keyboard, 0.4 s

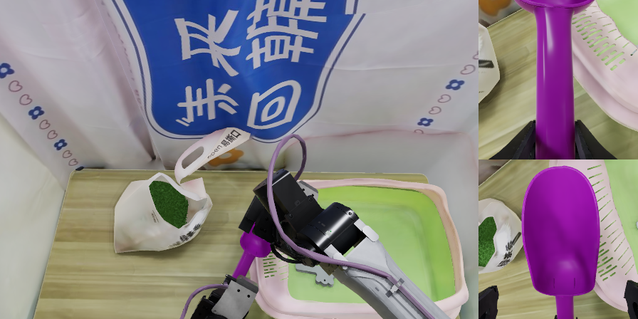R 58 699 206, -24 92 30, 85 35 -39, 89. L -20 792 102, 21 67 72, 88 19 -44, 25. Camera 943, 0 89 46, 100 0 0

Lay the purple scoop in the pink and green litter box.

R> a10 f33 w9 k1 L> x25
